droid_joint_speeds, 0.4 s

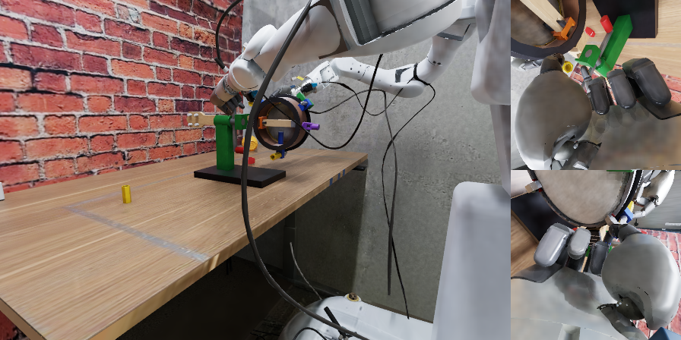R joints -35 -54 -23 -118 68 -47 3, 528 -40 249, -20 96 -21, -65 3 76, 0, tips -53 -161 220, -56 -165 222, -30 -140 134, -6 -137 139, 10 -146 127. L joints 47 66 26 -124 -18 11 -1, 519 78 241, -3 -79 -61, 99 6 -13, 35, tips -61 148 219, -59 193 219, -28 153 120, -7 157 116, 12 161 110. Camera 28 820 242, 52 -83 -22, -85 -53 0

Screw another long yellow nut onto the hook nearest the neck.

[0.00, 0.00, 0.00, 0.00, 0.00, 0.00, 0.00, 1.00, 0.000, 0.000, 0.000, 0.000, 0.000, 0.000, 0.000, 0.000, 0.000, 0.000, 0.000, 0.000, 0.000, 0.000, 0.000, -0.43, -0.09, 0.05, 0.04, -0.45, 0.67, -0.54, 0.61, 0.000, 0.000, 0.000, 0.000, 0.000, 0.000, 0.000, 0.000, 0.000, 0.000, 0.000, 0.000, 0.000, 0.000, 0.000]
